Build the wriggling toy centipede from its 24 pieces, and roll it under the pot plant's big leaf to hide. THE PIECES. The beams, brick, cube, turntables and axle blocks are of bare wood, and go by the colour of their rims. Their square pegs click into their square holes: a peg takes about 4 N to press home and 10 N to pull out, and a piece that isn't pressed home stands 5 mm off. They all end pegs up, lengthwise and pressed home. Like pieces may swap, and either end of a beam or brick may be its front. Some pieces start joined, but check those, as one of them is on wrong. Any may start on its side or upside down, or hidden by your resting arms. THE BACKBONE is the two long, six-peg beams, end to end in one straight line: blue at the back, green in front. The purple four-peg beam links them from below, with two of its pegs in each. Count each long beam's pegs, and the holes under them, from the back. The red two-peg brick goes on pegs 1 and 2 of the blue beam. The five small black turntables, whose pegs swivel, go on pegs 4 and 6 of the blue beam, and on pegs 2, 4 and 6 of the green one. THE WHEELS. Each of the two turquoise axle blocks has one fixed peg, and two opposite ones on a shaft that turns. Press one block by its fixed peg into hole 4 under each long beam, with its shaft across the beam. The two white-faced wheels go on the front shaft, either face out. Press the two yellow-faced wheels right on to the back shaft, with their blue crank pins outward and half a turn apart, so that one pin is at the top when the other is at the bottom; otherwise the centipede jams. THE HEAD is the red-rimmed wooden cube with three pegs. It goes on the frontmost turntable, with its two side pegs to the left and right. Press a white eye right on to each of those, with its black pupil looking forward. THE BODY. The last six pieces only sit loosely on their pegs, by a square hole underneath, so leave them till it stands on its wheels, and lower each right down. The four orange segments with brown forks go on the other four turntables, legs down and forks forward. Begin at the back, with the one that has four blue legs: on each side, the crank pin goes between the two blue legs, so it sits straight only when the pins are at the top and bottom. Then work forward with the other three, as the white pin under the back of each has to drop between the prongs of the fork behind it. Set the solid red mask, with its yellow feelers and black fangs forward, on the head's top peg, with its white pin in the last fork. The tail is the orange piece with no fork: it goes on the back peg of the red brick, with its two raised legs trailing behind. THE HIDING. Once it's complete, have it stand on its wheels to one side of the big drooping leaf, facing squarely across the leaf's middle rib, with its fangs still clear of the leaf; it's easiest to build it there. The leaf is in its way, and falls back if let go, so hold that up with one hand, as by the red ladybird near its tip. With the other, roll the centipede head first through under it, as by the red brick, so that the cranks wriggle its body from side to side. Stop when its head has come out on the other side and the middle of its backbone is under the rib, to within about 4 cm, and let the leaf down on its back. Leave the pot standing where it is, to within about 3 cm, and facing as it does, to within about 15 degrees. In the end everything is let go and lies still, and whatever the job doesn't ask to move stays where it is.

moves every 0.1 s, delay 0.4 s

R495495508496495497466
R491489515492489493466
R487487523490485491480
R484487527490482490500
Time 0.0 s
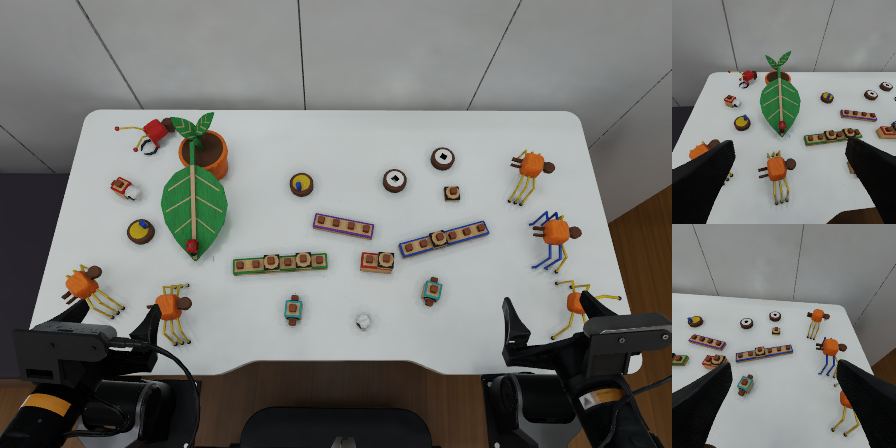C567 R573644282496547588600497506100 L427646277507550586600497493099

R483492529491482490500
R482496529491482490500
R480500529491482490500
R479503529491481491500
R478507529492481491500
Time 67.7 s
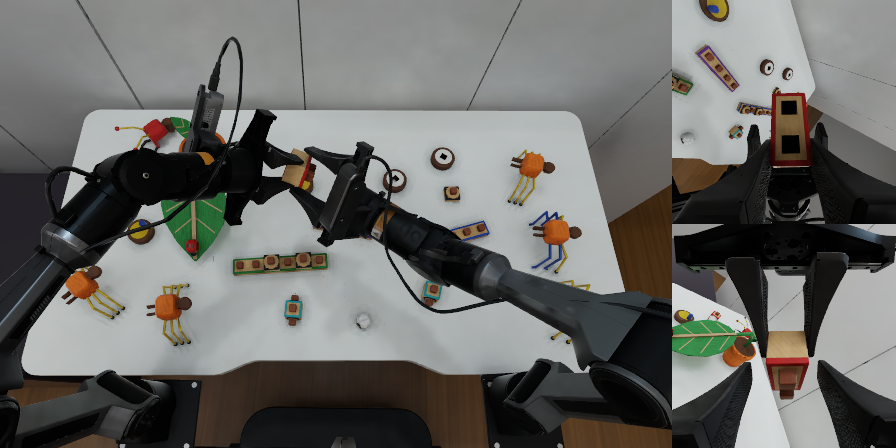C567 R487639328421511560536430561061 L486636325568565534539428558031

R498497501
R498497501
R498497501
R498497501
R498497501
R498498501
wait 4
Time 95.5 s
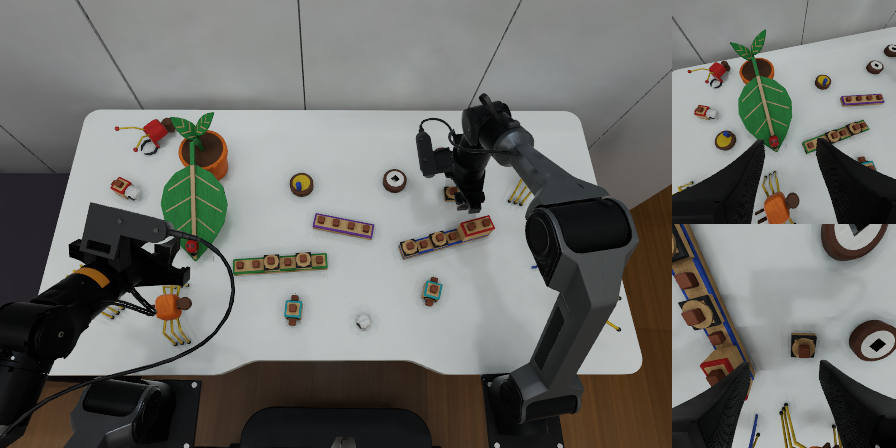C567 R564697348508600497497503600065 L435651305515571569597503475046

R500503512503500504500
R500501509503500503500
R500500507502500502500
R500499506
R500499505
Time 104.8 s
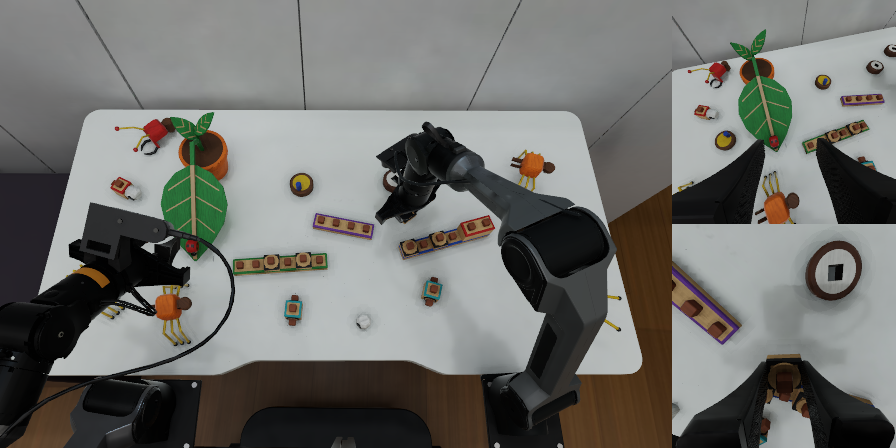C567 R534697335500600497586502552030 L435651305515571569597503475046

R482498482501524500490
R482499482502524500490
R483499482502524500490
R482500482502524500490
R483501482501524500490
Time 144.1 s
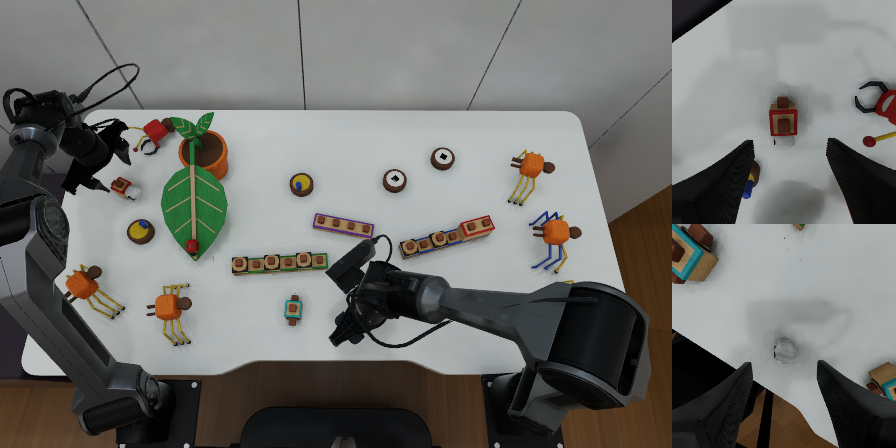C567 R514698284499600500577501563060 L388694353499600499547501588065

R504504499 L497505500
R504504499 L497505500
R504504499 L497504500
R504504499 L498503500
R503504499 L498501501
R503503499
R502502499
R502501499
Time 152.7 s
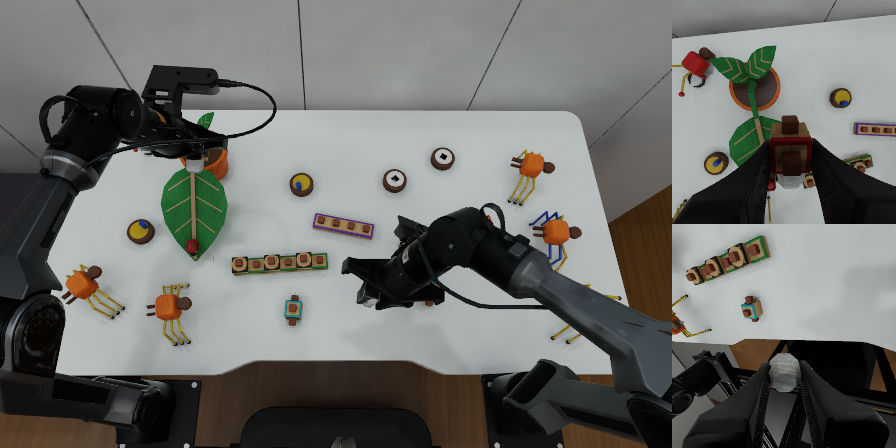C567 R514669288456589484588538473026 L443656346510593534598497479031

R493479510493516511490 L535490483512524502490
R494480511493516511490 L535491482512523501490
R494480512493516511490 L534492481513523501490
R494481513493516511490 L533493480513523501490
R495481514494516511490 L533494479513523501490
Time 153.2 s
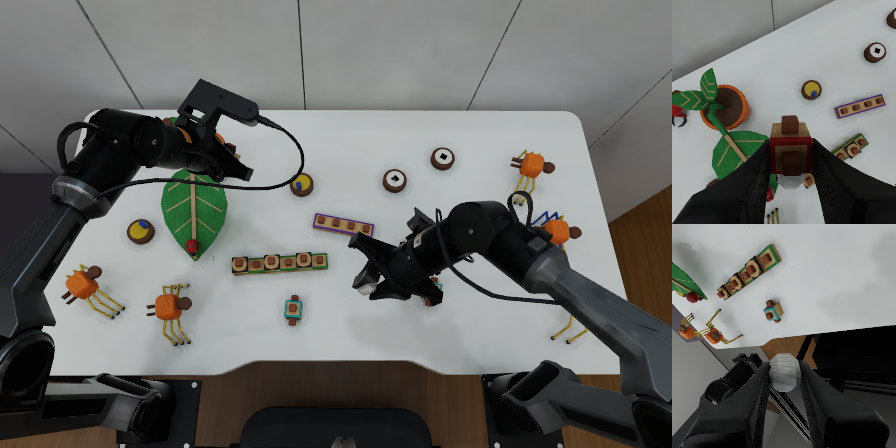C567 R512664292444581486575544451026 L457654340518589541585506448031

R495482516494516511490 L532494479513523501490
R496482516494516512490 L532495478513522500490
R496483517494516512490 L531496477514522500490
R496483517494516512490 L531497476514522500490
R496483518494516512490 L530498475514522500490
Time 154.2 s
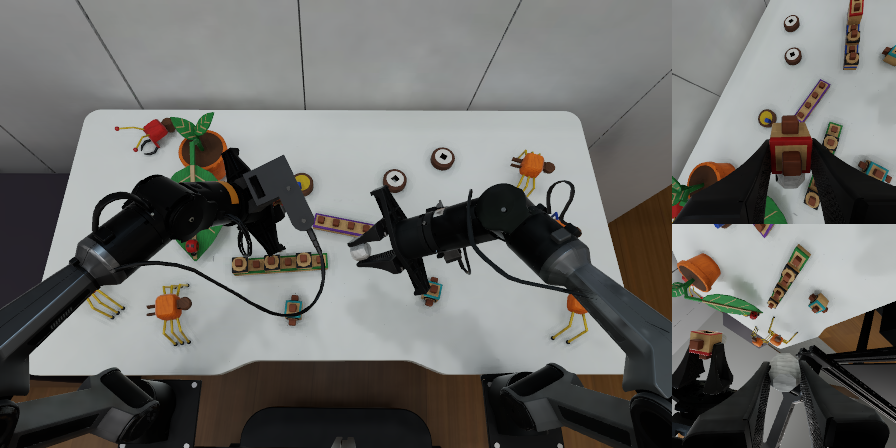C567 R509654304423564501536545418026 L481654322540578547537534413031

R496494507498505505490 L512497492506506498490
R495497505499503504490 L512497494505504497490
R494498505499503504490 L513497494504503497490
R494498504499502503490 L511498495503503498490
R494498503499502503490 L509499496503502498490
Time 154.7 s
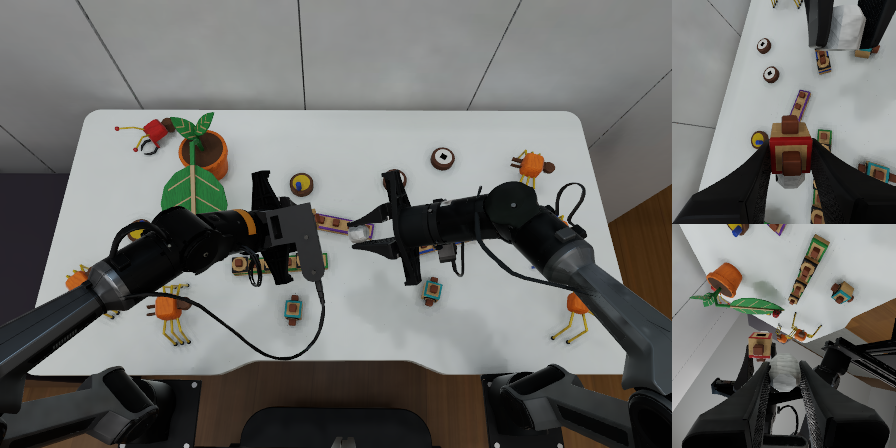C567 R509651309418556509521544412026 L489657316548574547519543412031

R494498502500501503490 L509501496503502499490
R493498502500501503490 L509502496503502499490
R494498501500501503490 L508503496
R495498500 L506503498
R496498500 L504502499
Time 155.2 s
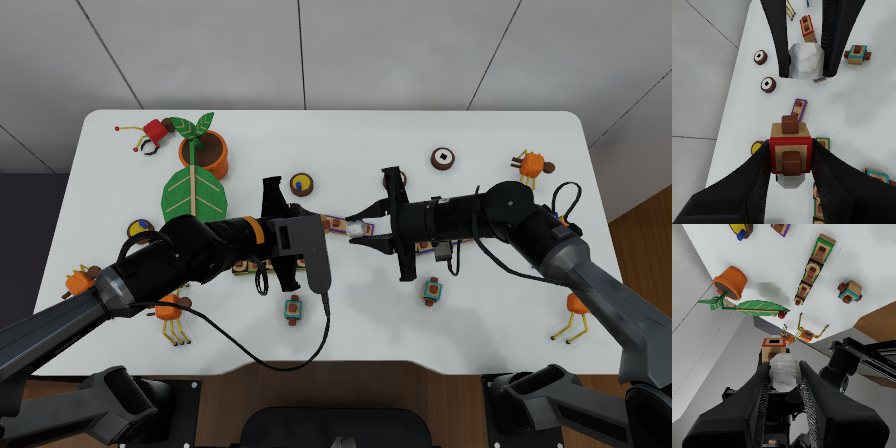C567 R507652311417555511516543411026 L493656313551572547515547413031

R497498499 L503501500
R497497499 L502501500
R497497499 L502501500
R497497499 L502501500
R497497499 L502501501
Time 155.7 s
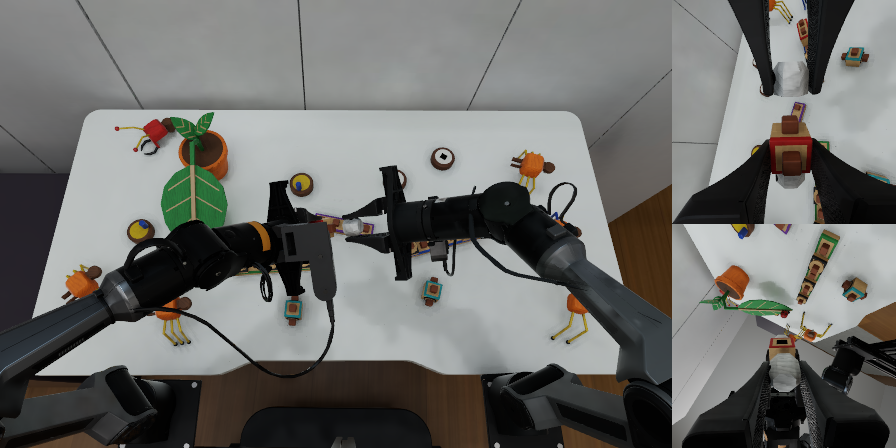C567 R507652311417554512515543411026 L494656312551572547514548413031

R497497499 L502501501
R498497499 L502501500
R498498499 L502501500
L502501500
L502501501
L502501501
hold
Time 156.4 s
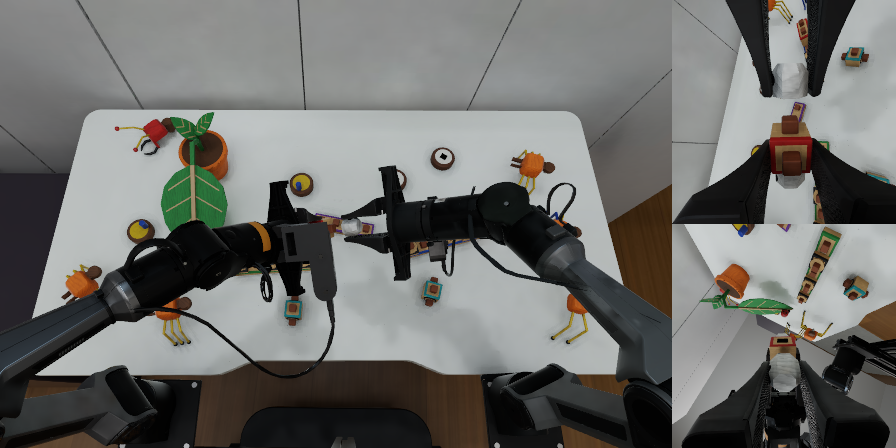C567 R506652311416553512514543411026 L494656312551572547514548413031

hold
hold
hold
hold
hold
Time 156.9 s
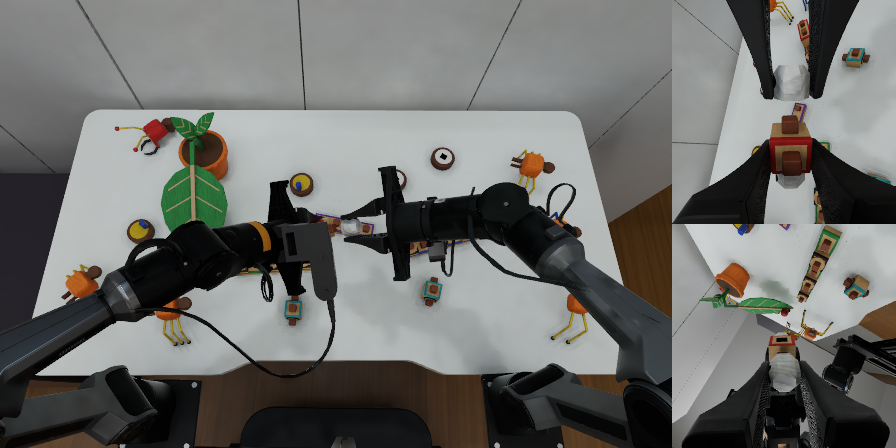C567 R506652311416553512514543411026 L495656312552571548514548413031

hold
hold
R498500500
R495500500
R493500501
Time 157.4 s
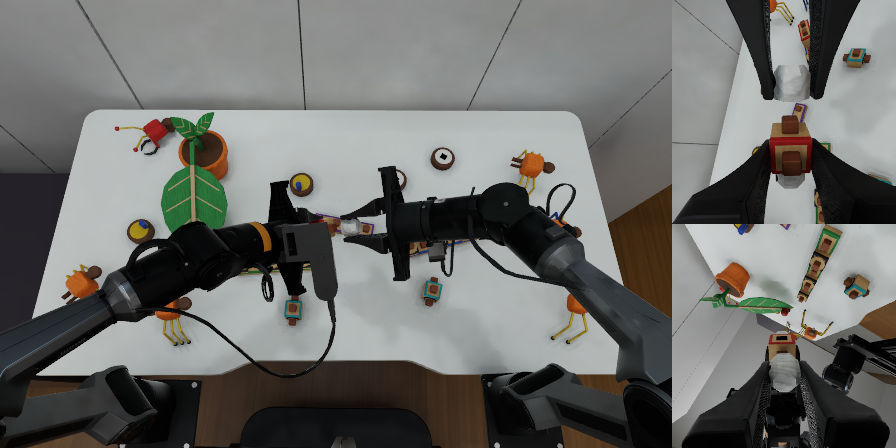C567 R506652311416553512515543411026 L495656313552571548514548414031

R493500501
R495500502
R497498503
R498498503
R499498503
R499497503
R499497503
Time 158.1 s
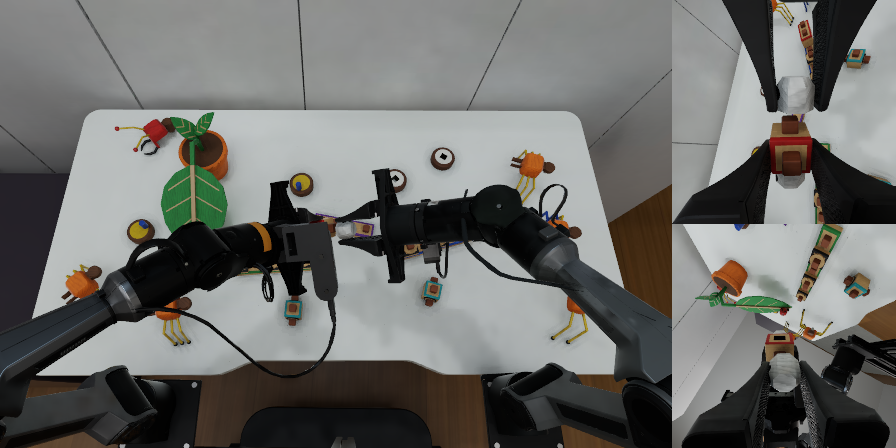C567 R504652310416553511515543411026 L495656312552571548514548414031

R499497503
R499497503
R499497503
R499497503
R499497503
R499498502
R499498501
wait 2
R498500501
R496500502502500500490
R497500501
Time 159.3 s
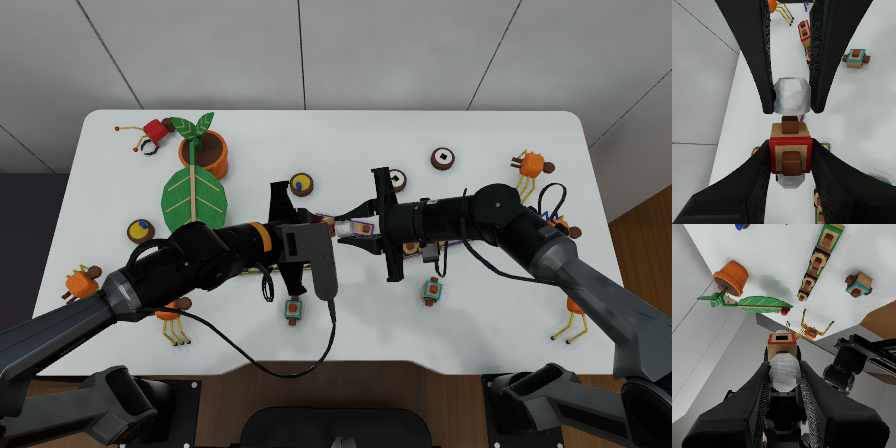C567 R503652311416553512515543411026 L495656312552571548514548414031

R498500501
hold
hold
hold
hold
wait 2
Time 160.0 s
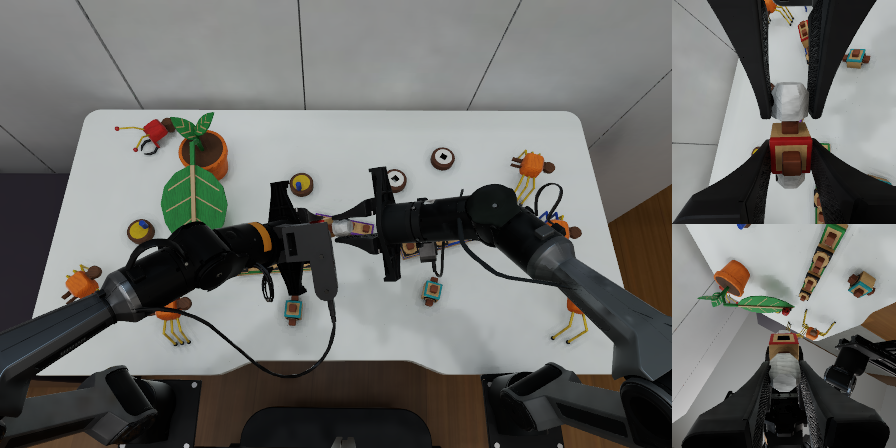C567 R502652311416553512514544411026 L495656312552571548514548414031

hold
R500501500
R499502500
R498502500
R498502500
R498502500
R499502500
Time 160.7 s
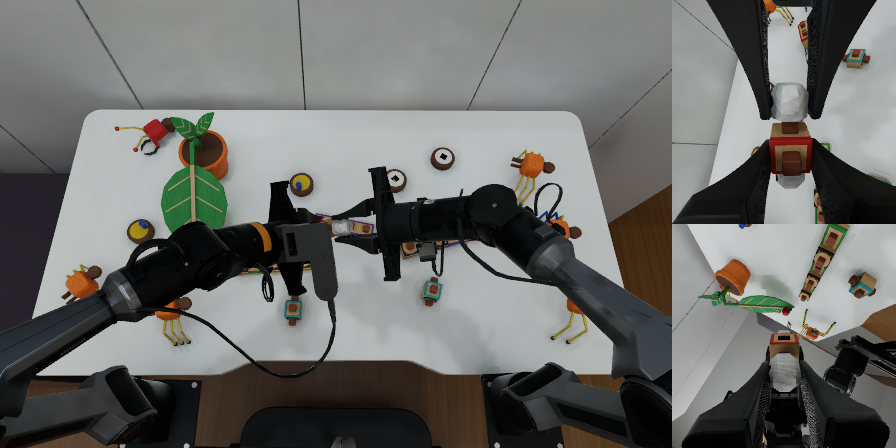C567 R502652311416553513515544412026 L495656312552571548514548414031

R498502500
R498502500
R498502500
R498502500
R497502500
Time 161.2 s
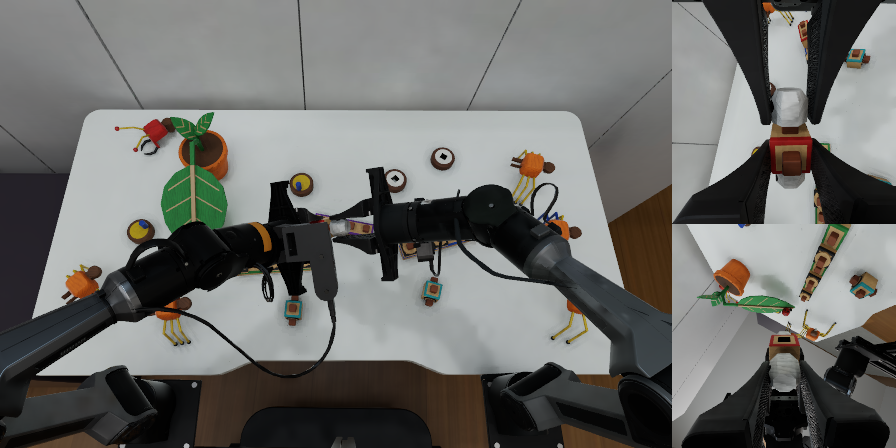C567 R501653311416553513515544412026 L495656312552571548514548414031

R498501500
R498501500
L501498499
L501498499
L501498500
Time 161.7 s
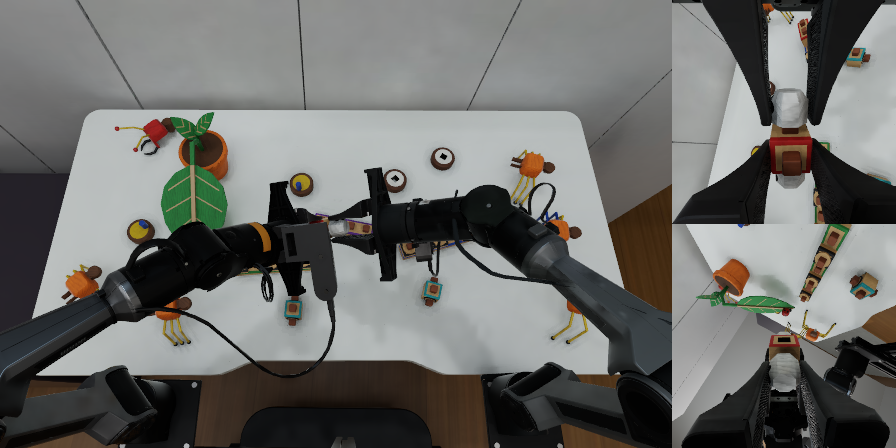C567 R501653311416553512515544412026 L495657312551571548514548413031

L501498500
L501498500
L502498500
L502498500
L502497500
L502497500
L502497499
L502497500
L502497500
L502497500
L503497499
L502497499
L502497499
L502497500
L502497500
L502497499
L502497499
L502497499
L502497499
L502497500
R498501500499501500490 L502498500
R496503500498501501490 L502498500
R496503500 L502498499
R496502500 L503497499
R497501499 L504496499
R498501499 L504496499
R497503498 L509488500502502495490
R496506496497499500490 L514480500504502493490
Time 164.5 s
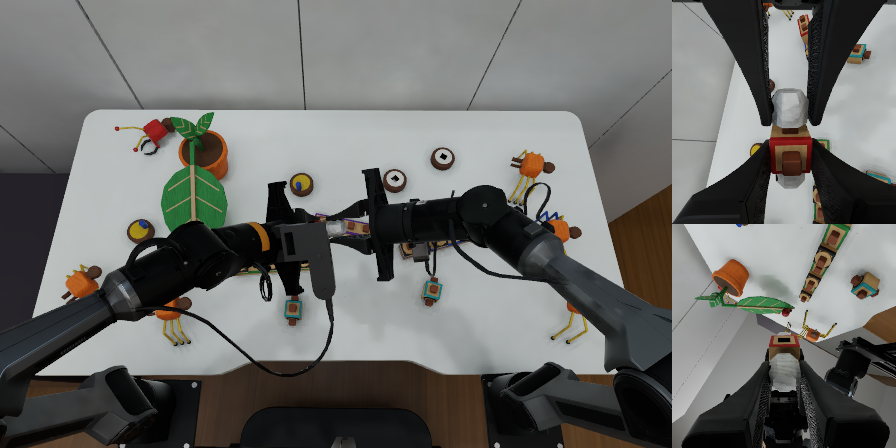C567 R500654311416553512515544411026 L494658313550572548514548413031

R495508495497499499490 L517475500505502491490
R494510494496498499490 L520471500506501489490
R493512493496498499490 L523465500507502488490
R492513492495498499490 L526459501508502486490
R493512493496498499490 L526459501508502486490
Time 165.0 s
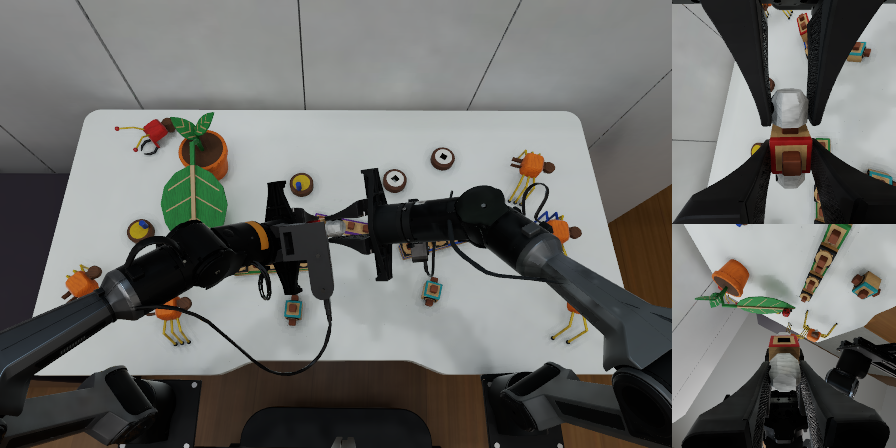C567 R500654312416552512514544411026 L493658313550572547513548413031

R494511493496498499490 L526459501508502486490
R495507494497499499490 L522466501507502488490
R496505496498499499490 L519472501506502490490
R497504497498500500490 L517477501505501491490
R497503497 L516478501505501492490
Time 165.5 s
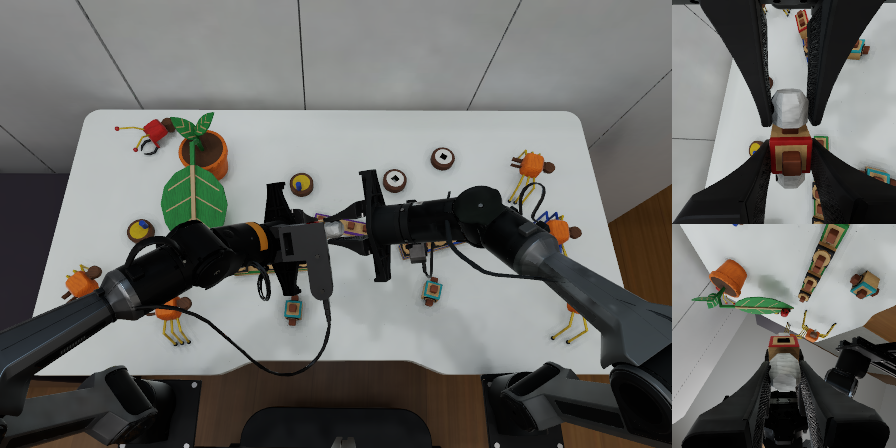C567 R499655311416553512515543411026 L493659313549573547513547413031

R497502497 L515481500504501493490
R498502498499500500490 L513484500503501494490
R498501499 L512486500503501494490
R498500499 L510488500503501495490
R499499499500500500490 L509491499502501496490
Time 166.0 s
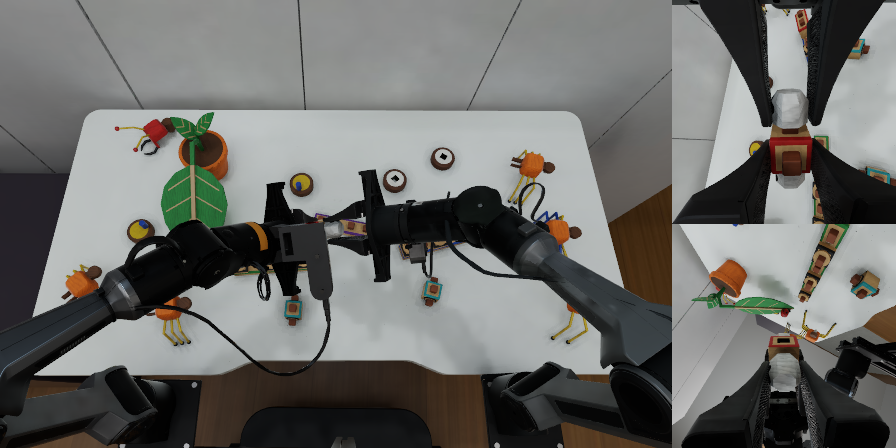C567 R499655311416553512514543411026 L493659313549573547513547413031

R499498500 L508493499501501497490
L508493499502501497490
L508493499502501497490
L508493499501501497490
L508493499501501497490
L508493499502501497490
L508493499502501497490
L508493499501501497490
L508493499501501497490
L508493499502501497490
R498500500499501502490 L508493499502501497490
R496502501499501503490 L508493499501501497490
R496503500499501503490 L508493499501501497490
R496502500 L508493499501501497490
R497502500 L509492498502501496490
R498502500 L510492498502501496490
R497505497498500500490 L515483498503502493490
R496507495497499499490 L521474499505502490490
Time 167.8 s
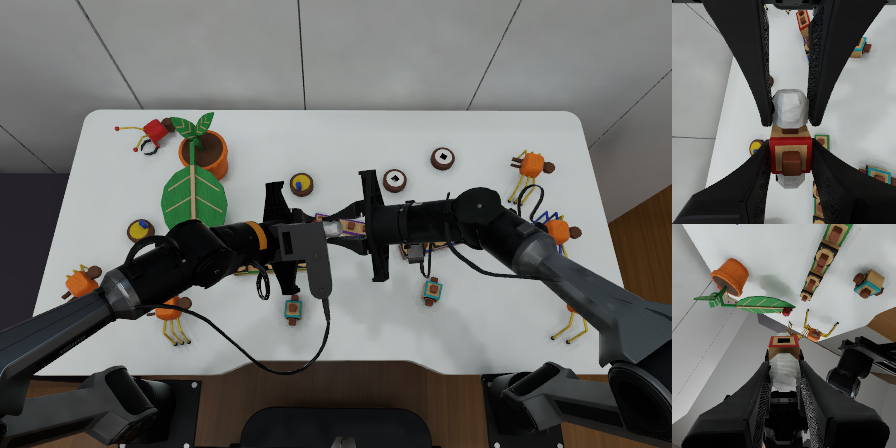C567 R499655312415551513513543411026 L492659313549573547513547413031

R495509495497499499490 L521470500506502489490
R494511494496498499490 L523464501507501487490
R493513493496498498490 L526458501508501485490
R492514491495497498490 L529452501509502483490
R493514492495498498490 L529452501509502483490
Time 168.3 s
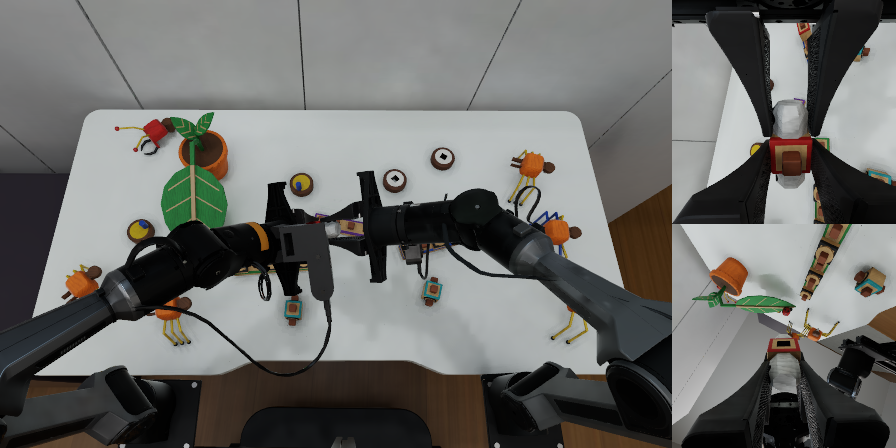C567 R498656312415551512513543411026 L493658313550572547513548413031

R493513492496498498490 L529452502509502483490
R495510494497498499490 L524461501507501486490
R496508496497499499490 L520469501506501489490
R496506497498499499490 L518474501505501490490
R497505497 L517476501505501491490
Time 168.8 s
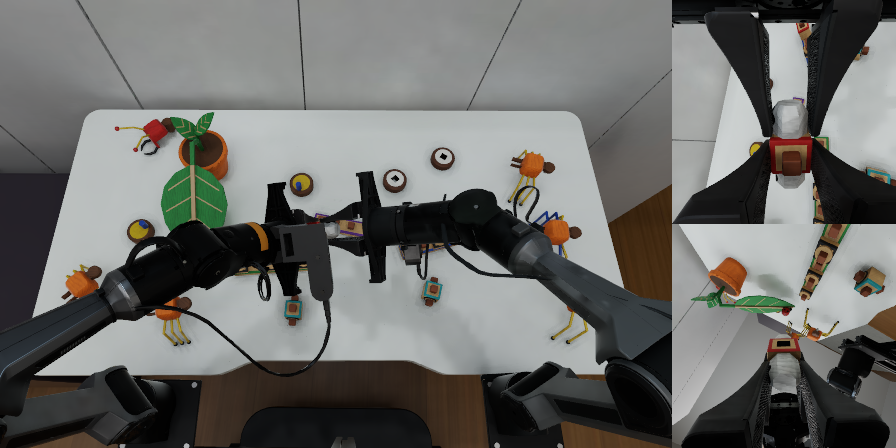C567 R498656311415551512513542410026 L493658312550573547512547413031

R497504498 L515479501504501492490
R498503499499500499490 L513482501503500493490
R498503499 L512485500503500494490
R498502500 L511487500502500495490
R499501500499500500490 L509489500502500496490
R499500500 L508492499501500496490
R499500501500501500490 L507494499501500497490
L507493499501500497490
L507493499501500497490
L507493499501500497490
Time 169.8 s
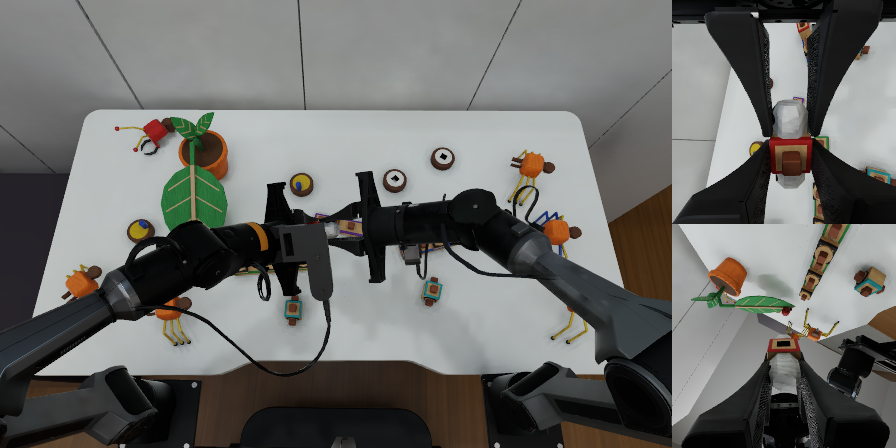C567 R497656312415551512513542410026 L493658312550573547513548413031

L507493499501500497490
L507493499501500497490
L507493499501500497490
L507493499501500496490
L507493499501501496490
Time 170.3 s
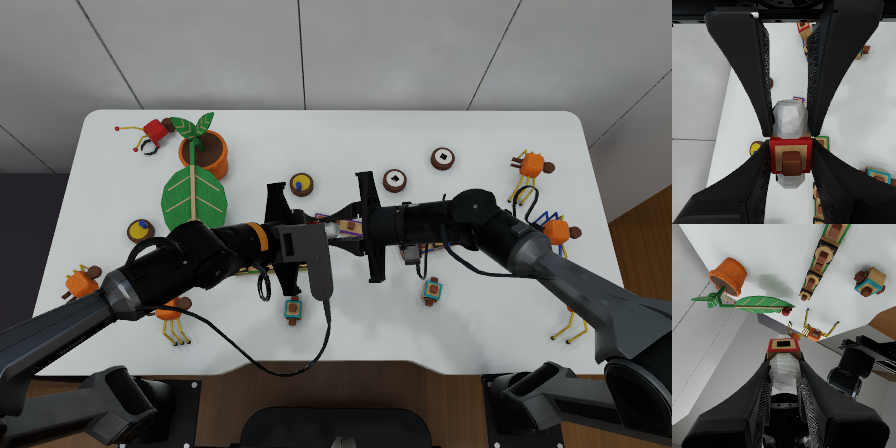C567 R497656312415551512513542410026 L493659313549573547513548413031

R499500500499500500516 L507493499501501497490
R499500500499500500516 L507493499501501497490
R499500500499500500513 L507493499501500497490
L503495502
L501496503
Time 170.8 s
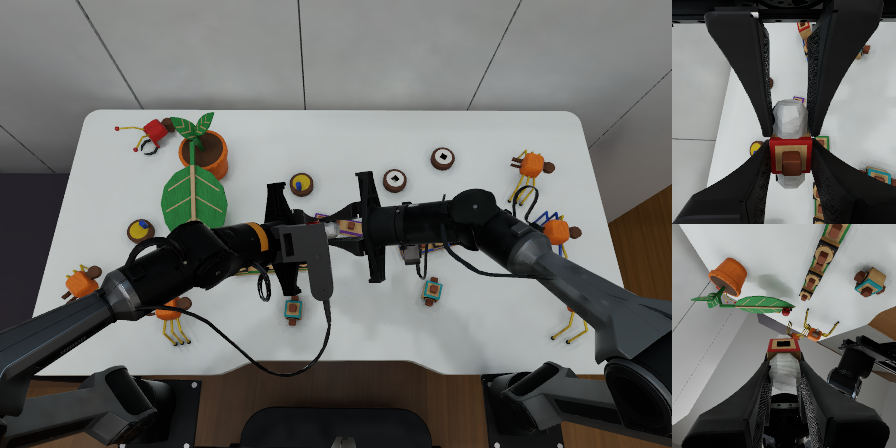C567 R497656312415551512513542410027 L493658313550573547512548413031

L501496503
L501496502
L501496503
L501496503
L501496502
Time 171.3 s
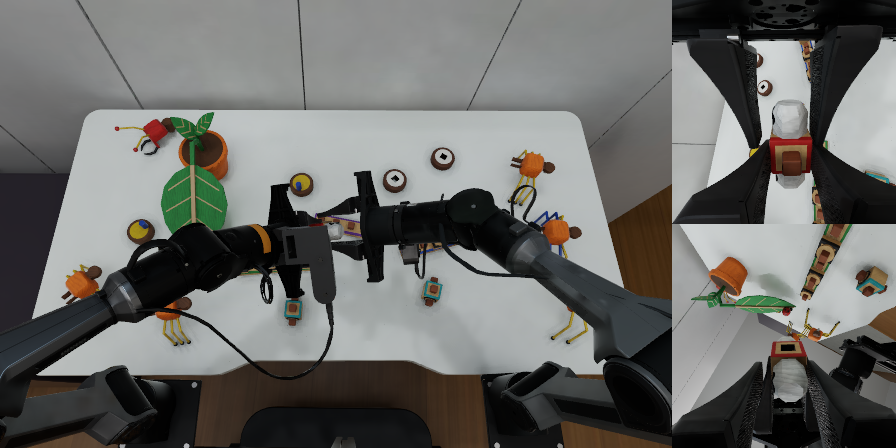C567 R497656312415551512513543410040 L494658312551572547512548413031

L501496503
L501496503
L501496503
L501496503
L501496503
L501496502
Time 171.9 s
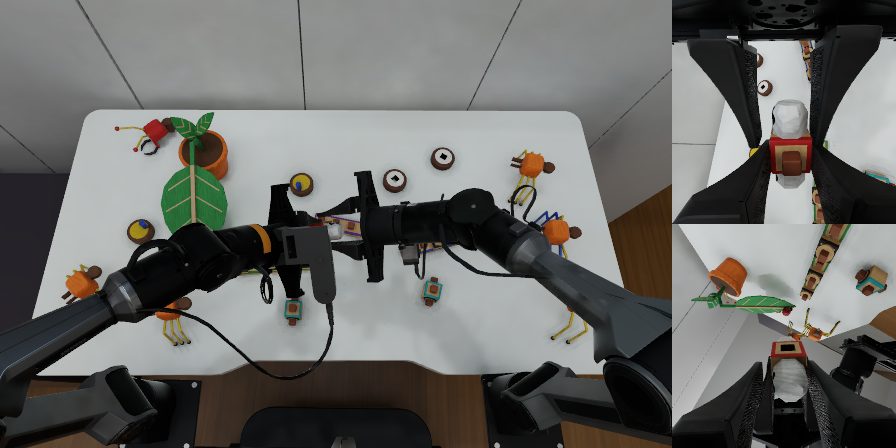C567 R497656312415551512512542410040 L494658312551572547512548413031

L501496502
L501496502
L501496502
L501496502
L501496502
L501496502
L501497502
L501497502
L501498501
L501498501
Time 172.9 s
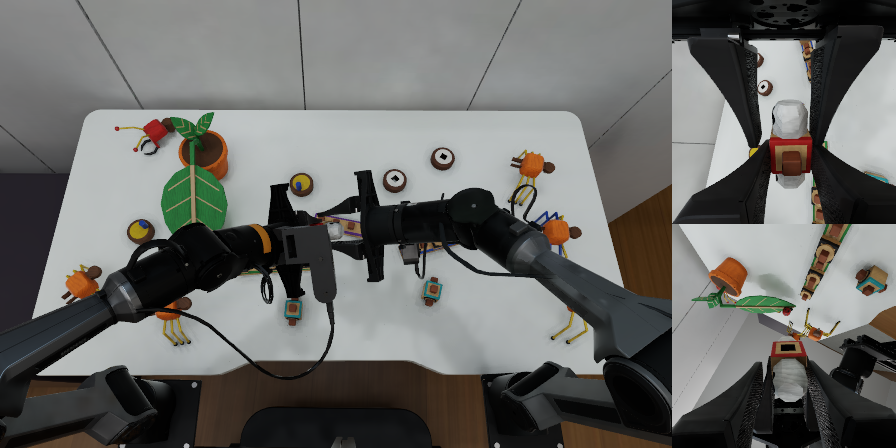C567 R497656312415551512512542410040 L494658312551572547513548413031

L501498501
L501498501
L501498501
L501498501
L501498501
R512494498 L501498501
R523488497
R530488494506498497500 L500500500
R533491493512496493500 L495506499
R532496493517494491500 L494509497497501503490
R531499494518493489500 L493510497497501503490
R529501493518493489500 L489504498494497503490
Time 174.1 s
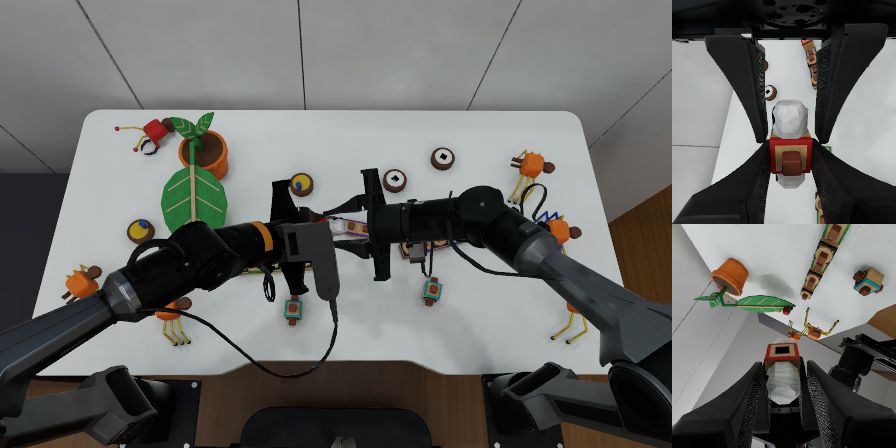C567 R502654311415551512513543411040 L496655313553569549515549414031

R528502494518493488500 L485499500491494502490
R527502496519493488500 L479498501486488502490
R527503497519493488500 L475498501484485502490
R527503497519493487500 L472503500482482502490
R526503497518493487500 L471507499482482503490
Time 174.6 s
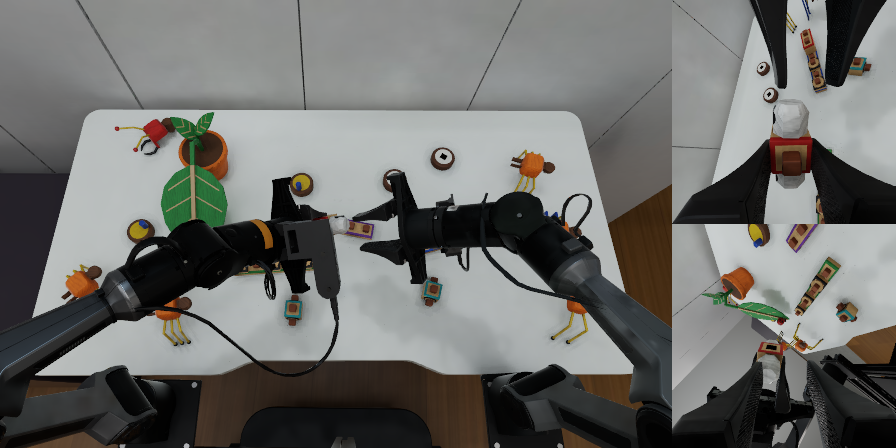C567 R513653309421559517528559424040 L496653313553570548517547413031

R526503498518493486500 L470512499482482504490
R526503499518493486500 L470514499482481504490
R526502500518493486500 L470517499482481504490
R526502500517493486500 L471520498482481504490
R526502500517493486500 L471523498482481505490
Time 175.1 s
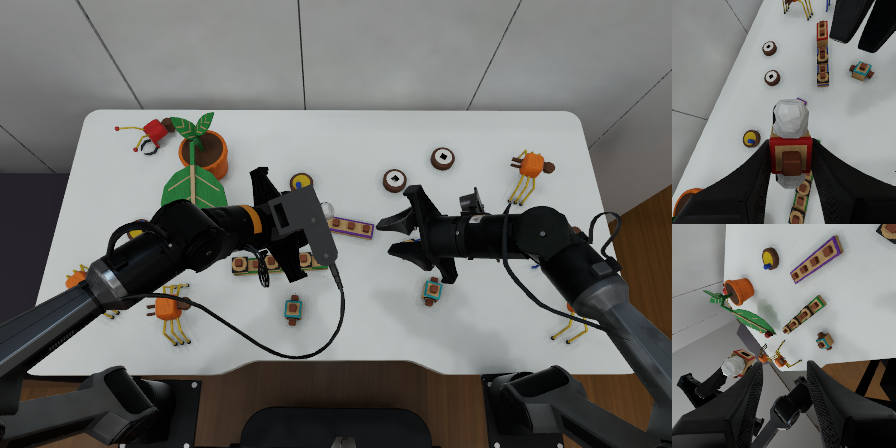C567 R523654308429566524546569444040 L489651315544578544539528412031

R526502500517493485500 L471526497482481506490
R526501501517493485500 L471528497482480506490
R526500502517494484500 L471529496483480506490
R526499503517494484500 L471530495483480506490
R526499503517494484500 L471531494483480506490
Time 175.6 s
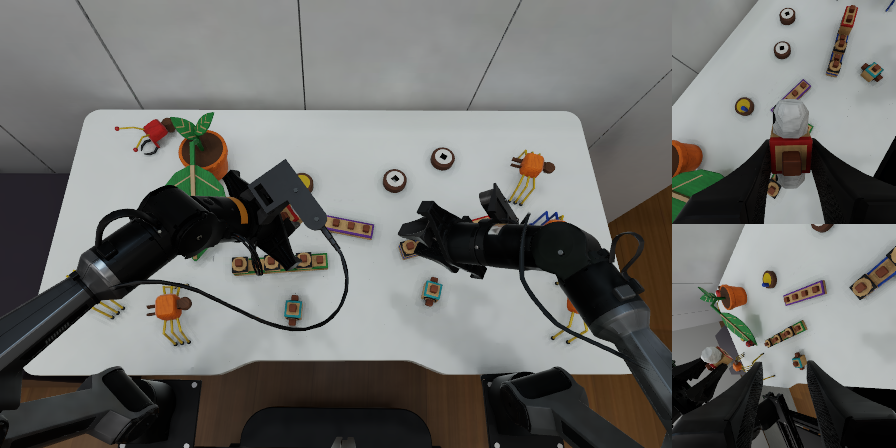C567 R532654308439572532564569466040 L481655316534586538562511422031

R527498504517494484500 L470534493482480507490
R526497505517494484500 L470536491482480507490
R526496505517494483500 L469538489482480508490
R526496505517494483500 L469538488482480508490
R526495505517494483500 L469538487483480508490
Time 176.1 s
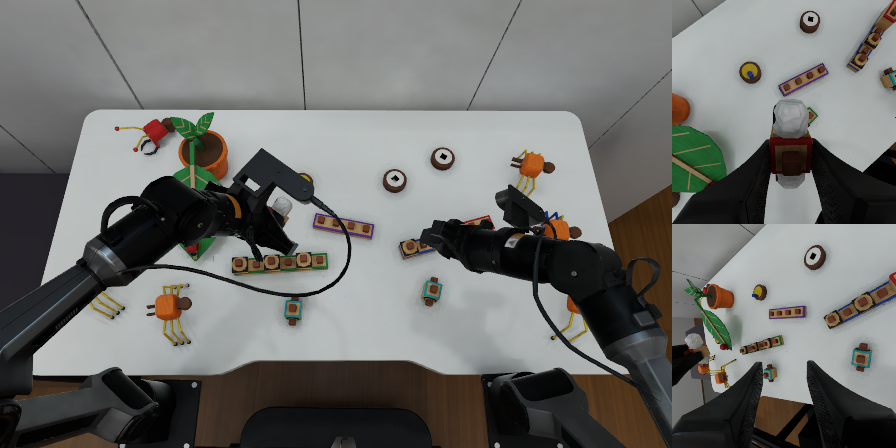C567 R541655307450576541580559487040 L474661317524592531581499442031

R525494504517494483500 L469538487483479508490
R525493504516494482500 L469539486483479509490
R525493504516494482500 L468540485483479509490
R524492504515495482500 L469541484484481509490
R522492503513496484500 L471538483485483508490
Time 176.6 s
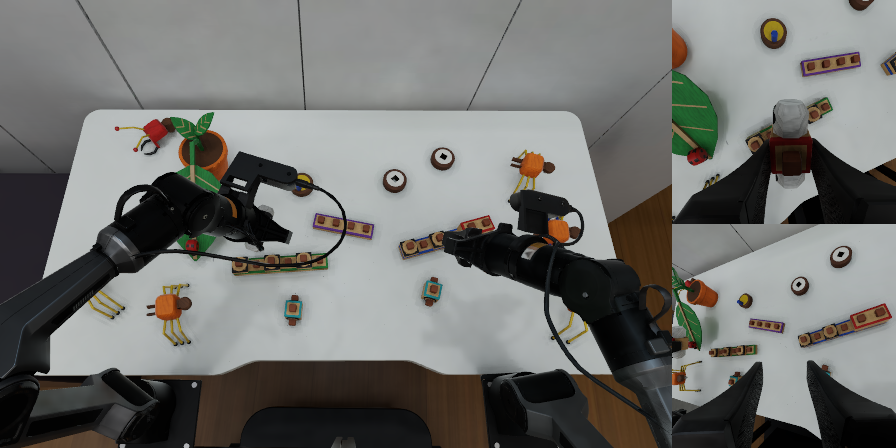C567 R550654308462577552591541506040 L466671316514597520595493468031

R518492503511497487500 L474533484487486507490
R515493503510498489500 L479529486490490506490
R512494503509498491500 L482526487492494506490
R511494503508499493500 L485523487493496505490
R509494503507499494500 L485521487493497505490
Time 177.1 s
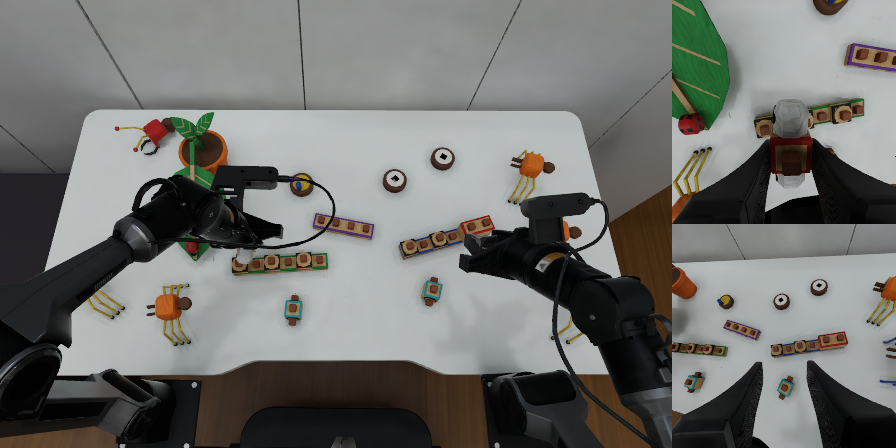C567 R558652308474575561596518519040 L459683314505600508600495496031

R508494503506500495500 L485519487493498505490
R508494503506500495500 L485519487493498505490
R507495502506500496500 L485519487493498505490
R506495502506499496500 L486518487493498505490
R505495502505500497500 L486515487493499505490
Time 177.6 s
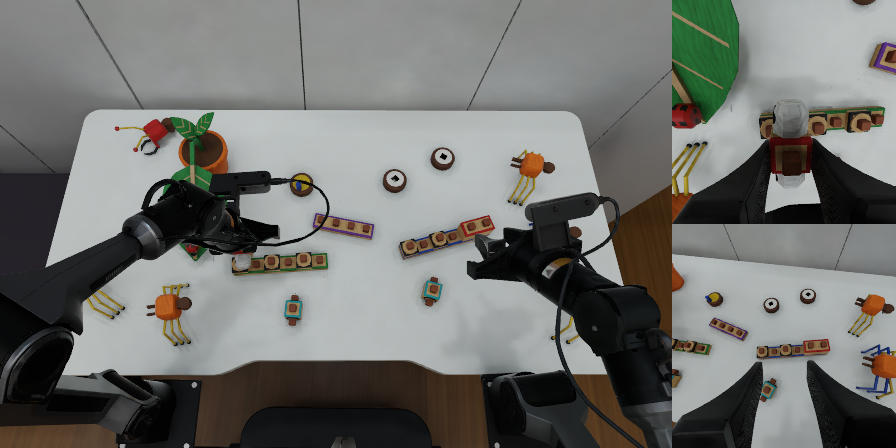C567 R561652308479573564597508523040 L458688313503600506600497504031

R504495503504500498500 L487512487494500504490
R503495503504501499500 L487510487494501504490
R502495503504501500500 L488510486494501504490
R502495503504501500500 L488509486494501504490
R502495503503501500500 L488509486494501504490
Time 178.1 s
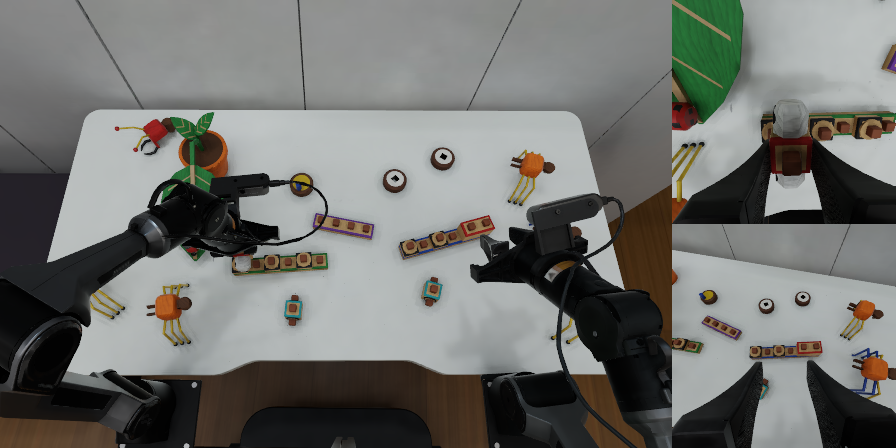C567 R563651308481573566597503524040 L457691313502600504600498507031

R501495503503501501500 L488509486494501504490
R501495503504501501500 L488509486494501504490
R501494503504501500500 L488509486494501504490
R501494503504501500500 L490508488495501504490
R501494503504501501500 L493505491496501503490
R501494502504501501500 L496503495498501502490
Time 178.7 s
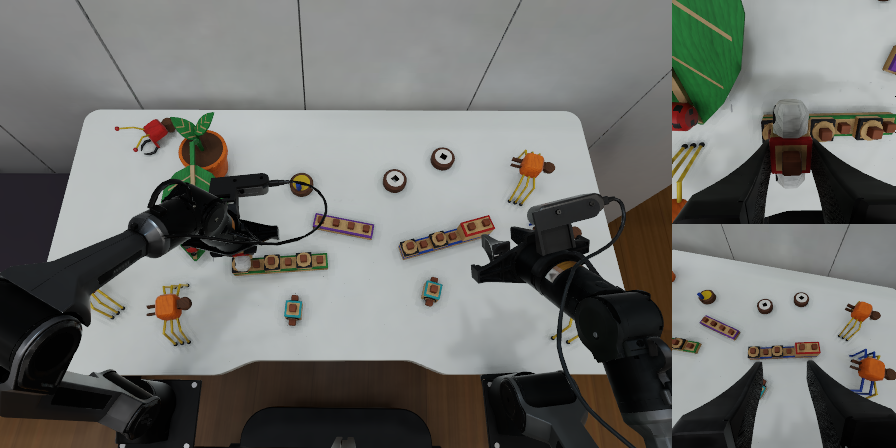C567 R563651308482572566597502524040 L456691313502600504600498507031

R501494502504500501500 L497502497
R500495503503500501500 L497501497
R500495503503500501500 L498501497
R500495502503501501500 L498501498
R500495502503501501500 L498501498
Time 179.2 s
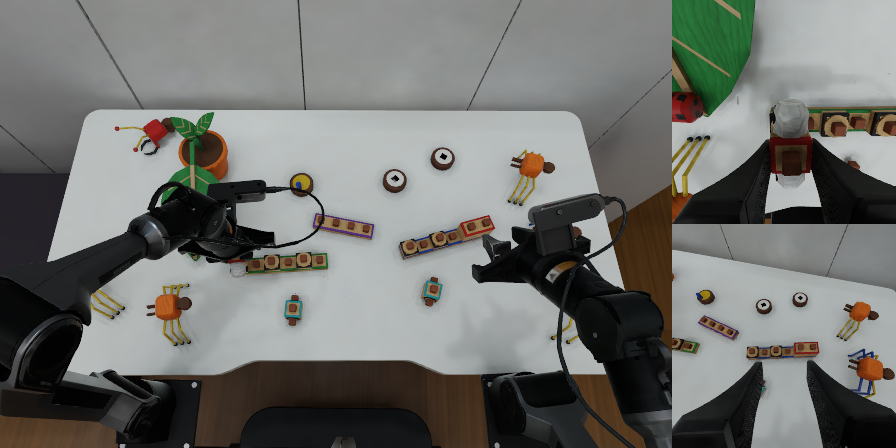C567 R564651308482572567597501524040 L454693311499600500600501507031

R500495502503501501500 L498501498
R501495502503501501500 L498501498
R501495502503501501500 L498501497
R501495502503501501500 L498501498
R500495502503501501500 L498501498
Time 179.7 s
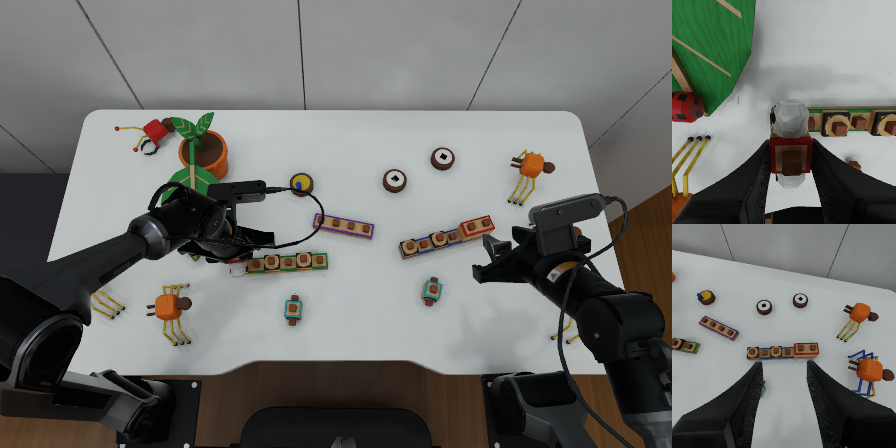C567 R564651308482572567597502524040 L454693311499600500600501507031

R500495502503501501500 L499501498
R500495502503501501500 L499501498
R501495502503501501500
R501495502503501500500
R500495502503501500500
R500497501502500501500 L498503499
R500498501501500500500 L497505499
L498504500
R500498500 L499502502
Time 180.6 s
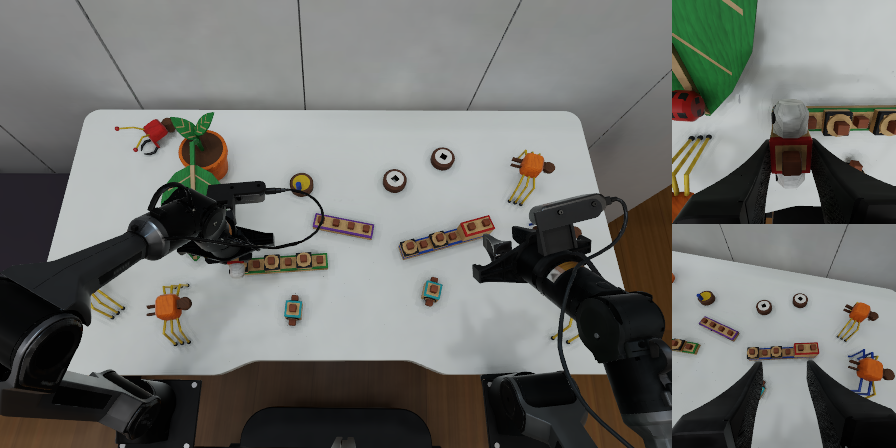C567 R564651308482572567597502524040 L454693310499600500600501507031

R500498501 L501500503
R500497501 L501500503
R500497501 L501500503
R500497501 L501500503
R500497501 L501500503
